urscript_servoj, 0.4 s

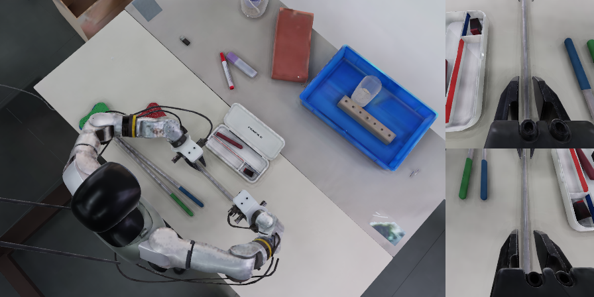R joints -75 -76 124 22 62 -41 50, 236 -192 38, 3 66 -75, 100 -6 -2, 19. L joints -47 37 -55 3 -24 23 -48, 249 -31 31, -6 -76 -64, -100 7 1, 16. Camera 65 -269 1431, 19 16 -97, 65 -76 1
servoj([-1.3043, -1.3214, 2.1708, 0.3920, 1.0878, -0.7204, 0.8807]) # right
rq_move(196) # right
servoj([-0.8238, 0.6463, -0.9590, 0.0498, -0.4232, 0.3929, -0.8331]) # left
rq_move(205) # left

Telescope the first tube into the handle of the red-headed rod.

servoj([-1.2092, -1.3237, 2.1454, 0.6001, 1.1820, -0.8375, 1.0316]) # right
rq_move(195) # right
servoj([-0.7944, 0.5499, -0.9451, 0.1420, -0.4302, 0.2903, -0.8099]) # left
rq_move(206) # left
